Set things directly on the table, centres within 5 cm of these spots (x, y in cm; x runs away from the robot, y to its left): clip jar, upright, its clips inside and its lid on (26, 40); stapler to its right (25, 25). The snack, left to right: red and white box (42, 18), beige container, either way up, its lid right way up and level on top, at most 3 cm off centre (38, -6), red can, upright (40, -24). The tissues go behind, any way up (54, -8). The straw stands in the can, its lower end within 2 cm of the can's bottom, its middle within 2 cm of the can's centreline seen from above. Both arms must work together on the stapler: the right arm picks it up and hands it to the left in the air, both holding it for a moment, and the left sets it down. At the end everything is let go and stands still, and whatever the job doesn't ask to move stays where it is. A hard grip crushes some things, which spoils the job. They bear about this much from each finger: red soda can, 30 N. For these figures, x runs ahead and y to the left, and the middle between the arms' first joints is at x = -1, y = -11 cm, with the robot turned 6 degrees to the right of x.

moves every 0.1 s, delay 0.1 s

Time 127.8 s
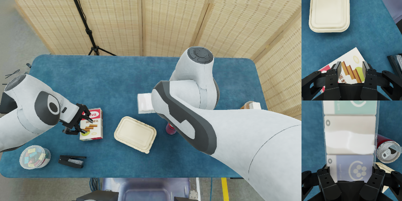C566 R524670324490599502508503400067e552551220 L432683300531594486458501409041e431548219

R474522521500504495490
R473524522500504495490
R470527523500505495490
R475523521500504496490
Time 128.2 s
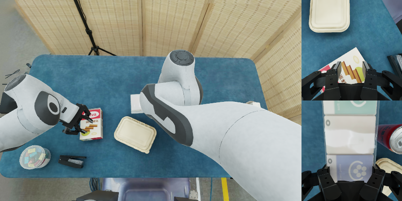C566 R515677326492600501507501400067e548555227 L432683300531594486458501409041e431548219

R474525522501504496490
R473526523501504495490
R469529524501504495490
R474523521501504496490
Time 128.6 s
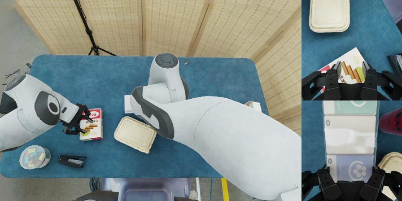C566 R507685329494600500506500400067e543559234 L432683300531594486458501409041e431548219

R472525522501504496490
R472527522501504495490
R471528523501504495490
R475525522501504496490
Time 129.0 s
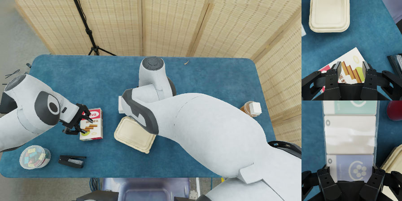C566 R499693331496600499505499400067e537565240 L432683300531594486458501409041e431548219

R480525520501504496490
R486523519502504496490
R490521518502503496490
R492518516502503497490
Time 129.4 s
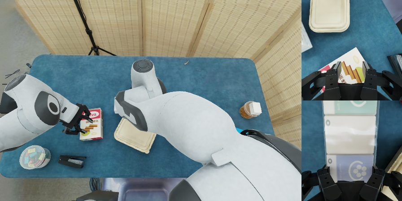C566 R493700333497600498503498400067e533570245 L432683300531594486458501409041e431548219

R492515515502503497490
R493511514502503497490
R494509513502503497490
R494508513502502497490
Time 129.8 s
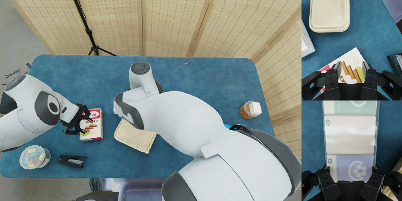C566 R491705335498600498503498400067e531574248 L432683300531594486458501409041e431548219

R494508513502502497490
R494509512502502497490
R495508511502502497490
R496507510502502497490
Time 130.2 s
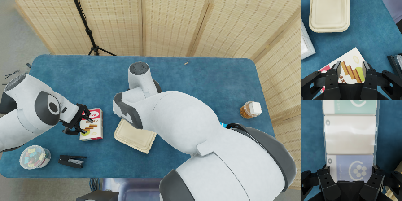C566 R490707335498600498502498400067e530575249 L432683300531594486458501409041e431548219

R496506510502502498490
R496506510502502498490
R496505509502502498490
R497505509502502498490
R497505508502502498490
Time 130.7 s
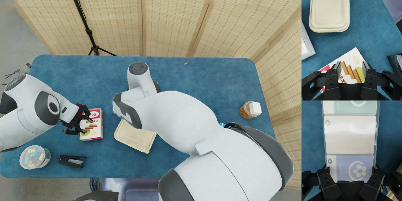C566 R490707336498600498502498400067e530576249 L432683300531594486458501409041e431548219

R498505507
R500505505
R501505503
R503504501
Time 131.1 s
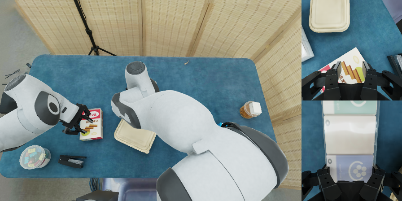C566 R489707338499600499500499400067e529577250 L432683300531594486458501409041e431548219

R503504501
R503504501
R503503501
R503503500500500499518
R503503500500500499518
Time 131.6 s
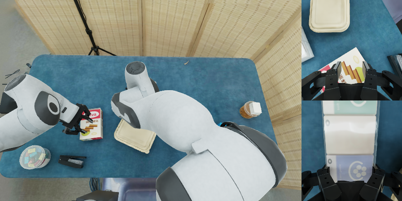C566 R489708338499600500500500400067e529577250 L432683300531594486458501409041e431548219

R504503500500500499518
R504502500500500499512
R504488500
R504475500
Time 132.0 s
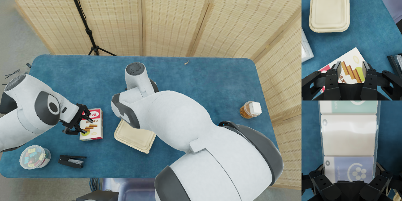C566 R489709338500600500500500400085e529578250 L432683300531594486458501409041e431548219

R502459499
R503447496
R504437492
R505431491
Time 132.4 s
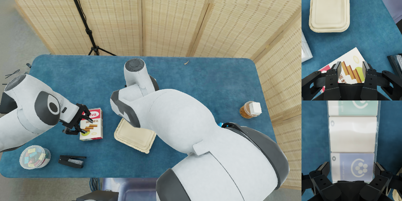C566 R488702340500600501501501400085e529576249 L432683300531594486458501409041e431548219

R506446489
R506464488
R507482487
R507493486497500499500
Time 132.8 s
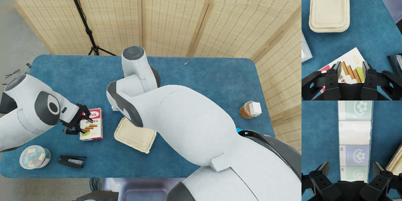C566 R488688341499600502500502400085e532570244 L432683300531594486458501409041e431548219

R507496486497500499500
R507496487497500499500
R506495489
R504493491
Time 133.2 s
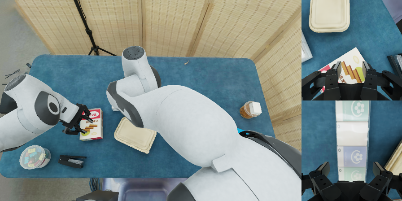C566 R489689340500600500500500400085e532570244 L432683300531594486458501409041e431548219

R503493494
R501494496
R501497498
hold
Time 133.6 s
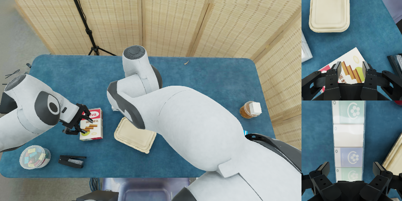C566 R490687338500600500500500400085e533568242 L432683300531594486458501409041e431548219

R499503501
R499503501
R499503502
R498502503
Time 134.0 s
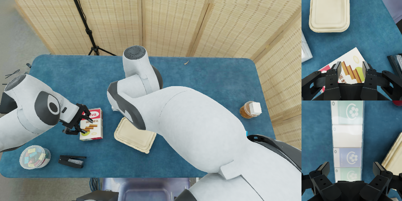C566 R490687337500600499500499400085e533568242 L432683300531594486458501409041e431548219

R498502503
R498502503
R498502503
R498502503
R498502503
R498501503
R498501503
R498500503
R498500503
R499500502
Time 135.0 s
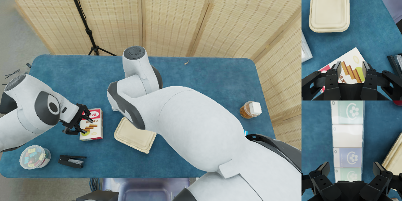C566 R490687337500600499500499400085e533568242 L432683300531594486458501409041e431548219

hold
hold
hold
hold
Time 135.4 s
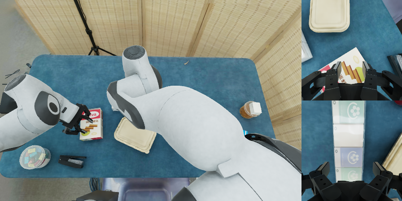C566 R489687338500600499500499400085e533568242 L432683300531594486458501409041e431548219

hold
hold
hold
hold
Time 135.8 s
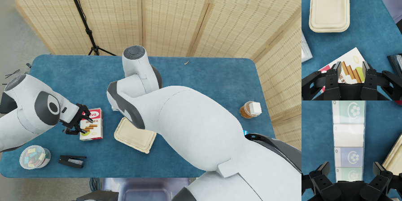C566 R489687338500600500500500400085e533568242 L432683300531594486458501409041e431548219

hold
hold
hold
hold
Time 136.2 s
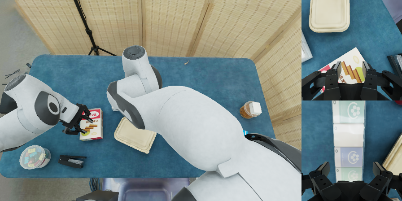C566 R489687338500600500500500400085e533568242 L432683300531594486458501409041e431548219

hold
hold
hold
hold
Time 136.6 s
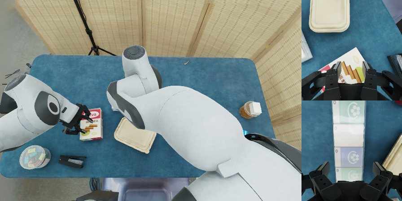C566 R489687338500600500500500400085e533568242 L432683300531594486458501409041e431548219

done
